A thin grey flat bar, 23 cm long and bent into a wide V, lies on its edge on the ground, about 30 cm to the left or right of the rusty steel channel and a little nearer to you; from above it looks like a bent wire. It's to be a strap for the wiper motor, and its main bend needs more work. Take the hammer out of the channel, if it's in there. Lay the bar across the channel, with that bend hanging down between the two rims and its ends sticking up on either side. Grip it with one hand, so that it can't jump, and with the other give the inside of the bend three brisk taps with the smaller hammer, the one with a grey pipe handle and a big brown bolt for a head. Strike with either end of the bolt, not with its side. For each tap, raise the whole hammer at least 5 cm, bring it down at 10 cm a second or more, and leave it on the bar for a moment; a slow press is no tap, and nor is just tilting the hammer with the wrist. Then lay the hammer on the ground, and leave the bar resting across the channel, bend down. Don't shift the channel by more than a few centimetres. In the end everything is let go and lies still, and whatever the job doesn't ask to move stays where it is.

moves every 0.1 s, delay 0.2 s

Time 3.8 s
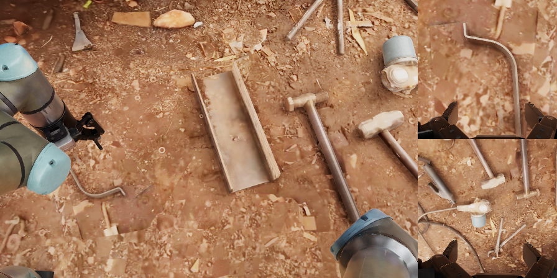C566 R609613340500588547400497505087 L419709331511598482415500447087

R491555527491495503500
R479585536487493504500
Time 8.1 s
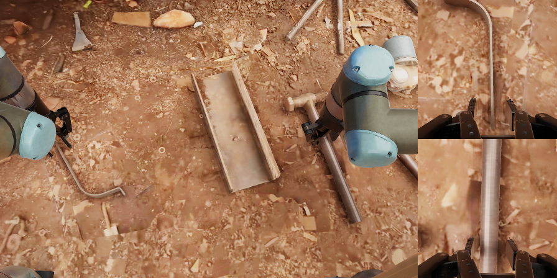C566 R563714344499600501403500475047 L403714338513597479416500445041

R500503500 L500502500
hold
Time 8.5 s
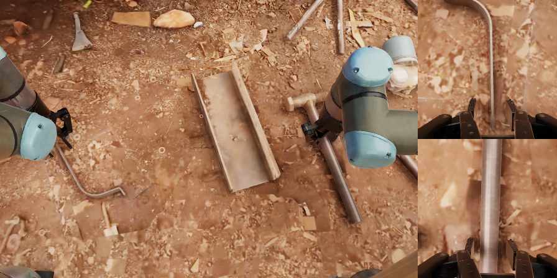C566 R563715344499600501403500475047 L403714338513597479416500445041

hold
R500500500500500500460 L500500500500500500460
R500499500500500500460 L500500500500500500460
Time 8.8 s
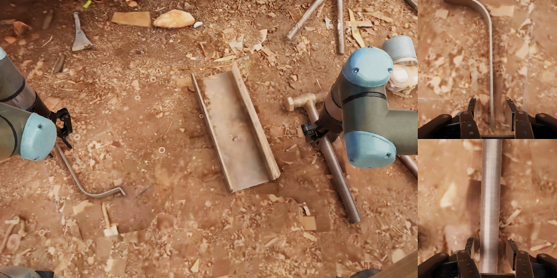C566 R563715344499600501403500475047 L403714338513597479416500445041

R500499500500500500460 L500500500500500500460
R499498500500500500469 L500500500500500500473
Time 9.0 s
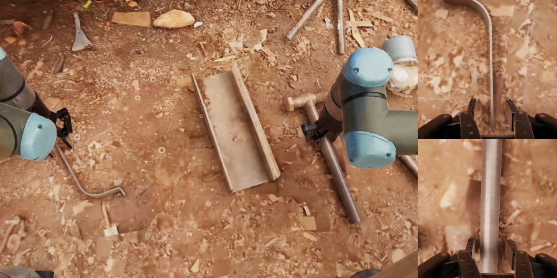C566 R563715344500600501403500475038 L403714338513597479416500445034

R499498501500500500469 L500500500500500500488
R500498501500500500469
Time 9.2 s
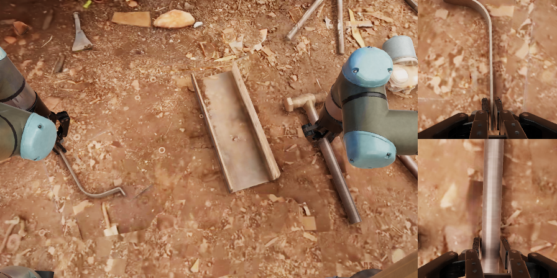C566 R563715343500600501403500475031 L403714338513597479416500445007

R500499502
R500499502
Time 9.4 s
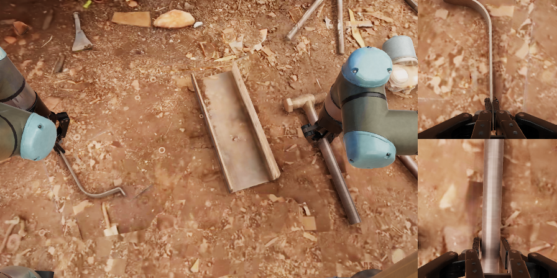C566 R563715343500600501403500475031 L403714338513597479416500445004

R500499502
R500499502
R500499502
R500499502
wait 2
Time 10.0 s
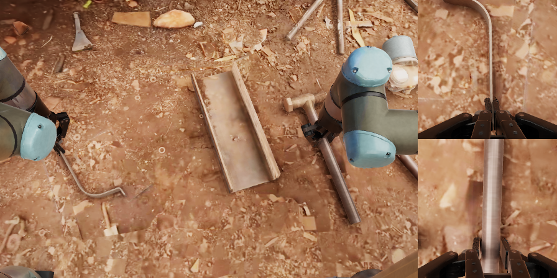C566 R563715343500600501403500475031 L403714338513597479416500445004

hold
R500492500 L505488500502499500496
R500485500 L511475500504498499496
R499474499500499502490 L529465499512496499496
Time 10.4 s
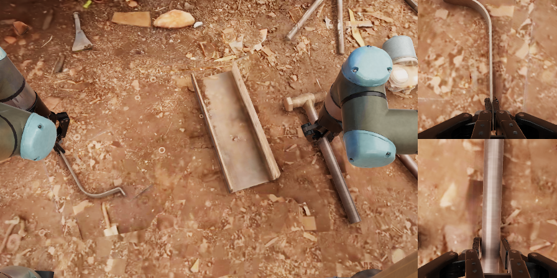C566 R563714344500600501403500475031 L403714338513597480417500445004

R497469499500497504490 L543464498517494499496
R495465498499496507490 L554464498521493499496
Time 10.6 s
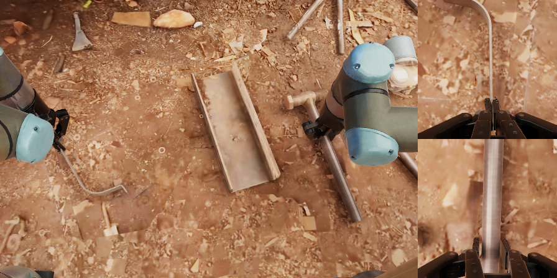C566 R563711344499600501403500475031 L405709338514598483417502444004

R494465498499495507490 L555465498521492498496
R494465497498495508490 L555466498521492498496
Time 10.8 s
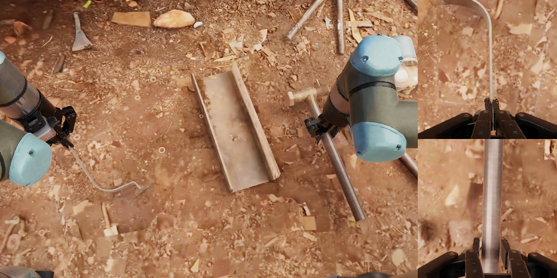C566 R562706343496600501404497473031 L414702338515599496420510441004

R494465498498494508490 L555466498521492498496
R495465498498495508490 L555465498521493499496
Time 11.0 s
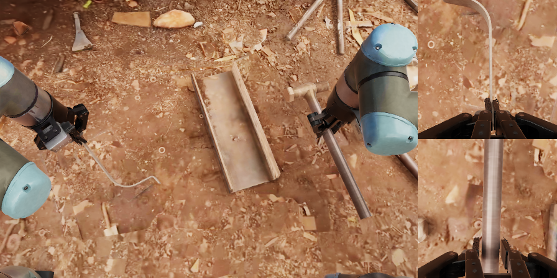C566 R560698343491600499405491469031 L426694337516598513424521439004

R494465497499495508490 L555465498522493499496
R494465497499495508490 L555465497522492499496
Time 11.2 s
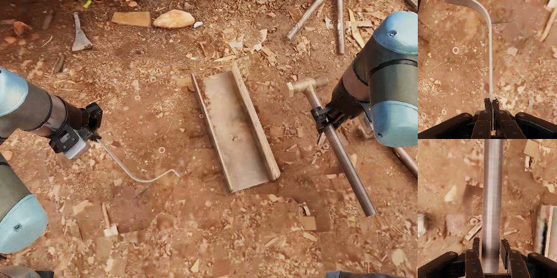C566 R560693342487599498407487467031 L434690337516596523426528438004

R494465497498494508490 L554465497521492498496
R494478498498494508490 L540475498515494498496
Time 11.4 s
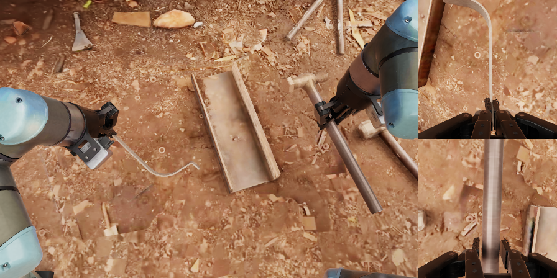C566 R558685341481598496409480464031 L446682336515590541430539440004

R494490497498494508490 L526484499510497499496
R493500496498494509490 L515494500507498500496
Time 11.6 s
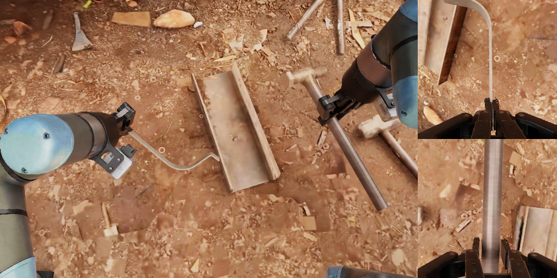C566 R557681341477597494411477461031 L453677336514586549433545441004

R493500496498494510490 L516495499508497500496
R493500496497494510490 L516498500509497499496
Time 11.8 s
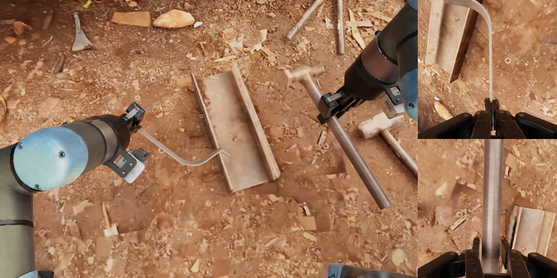C566 R556680340471595492415470457031 L458675335514582555434549443004

R492500496497493510490 L515500500509496499496
R492500496496492510490 L515504500510497499496
